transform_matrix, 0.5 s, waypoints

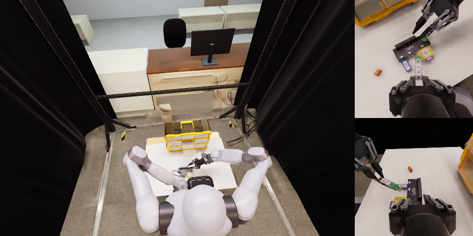R 409 -32 67, 0 76 -65, 100 -1 -1, 27. L 292 29 74, 34 -13 -93, -47 -88 -5, 18. Camera -80 74 1383, 63 -3 -78, -9 -100 -3
right matrix: 0.015 1.000 0.003 0.409 0.645 -0.012 0.764 -0.032 0.764 -0.010 -0.645 0.067; gripper: 0.027
left matrix: 0.818 -0.465 0.338 0.292 -0.449 -0.884 -0.129 0.029 0.359 -0.046 -0.932 0.074; gripper: 0.018

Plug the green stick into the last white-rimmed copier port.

right matrix: 0.015 1.000 0.007 0.411 0.645 -0.015 0.764 -0.033 0.764 -0.007 -0.645 0.067; gripper: 0.028
left matrix: 0.914 -0.147 0.379 0.282 -0.137 -0.989 -0.052 0.021 0.382 -0.004 -0.924 0.047; gripper: 0.003
